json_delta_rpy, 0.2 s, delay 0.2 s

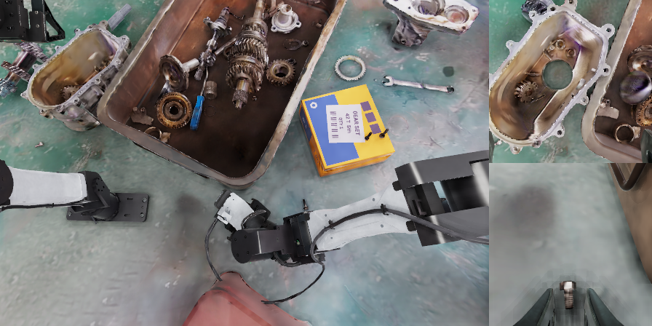R -7 103 13, 42 70 -58, 86 -52 0, 22. L 270 441 295, 43 -1 -90, -1 -100 0, 98. Camera -114 6 705, 31 8 -95, 3 -100 -8

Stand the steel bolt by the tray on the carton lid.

{"right": {"position": {"x": -0.5, "y": 0.3, "z": 0.0}, "rotation": {"roll": 0.0, "pitch": -0.2, "yaw": 0.0}, "grip": 0.00}}
